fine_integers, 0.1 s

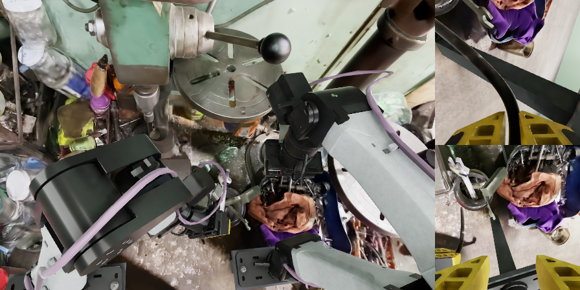R 187 -222 514, 1 -23 -97, -15 -96 22, 37. L 91 -111 345, -28 -75 -60, 0 -62 78, 9. Camera 21 39 1013, 41 -21 -89, -10 -98 19
18670,-22237,51393,29075,-2121,344,3740,9054,-11064,34524,22241,-1497,-3145,944

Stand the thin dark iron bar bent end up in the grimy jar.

18703,-22233,51390,29075,-2121,346,3760,9954,-13173,35055,21923,-1248,-2514,0
